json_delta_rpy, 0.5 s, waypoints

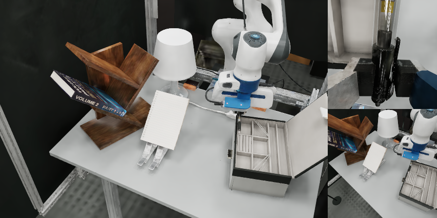R 400 116 156, 3 -1 -100, 29 -96 1, 14. Camera 1295 259 919, -68 -33 -66, -44 90 0

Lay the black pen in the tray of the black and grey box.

{"arm": {"position": {"x": 46.3, "y": 72.9, "z": -32.9}, "rotation": {"roll": 0.2, "pitch": 1.5, "yaw": -2.3}, "grip": 0.00}}
